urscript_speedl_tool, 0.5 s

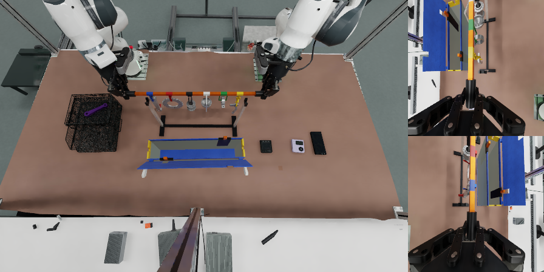R -336 631 398, 16 95 -26, -1 -26 -97, 27. L 262 625 396, -13 96 -26, 1 27 96, 27. Camera 1050, 0 95 31, 100 0 0

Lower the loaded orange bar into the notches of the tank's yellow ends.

speedl(in_tool([0.002, 0.099, -0.004, 0.00, 0.01, -0.02]), a=5) # right
rq_move(255) # right
speedl(in_tool([0.002, -0.093, -0.006, 0.00, 0.00, -0.01]), a=5) # left
rq_move(254) # left
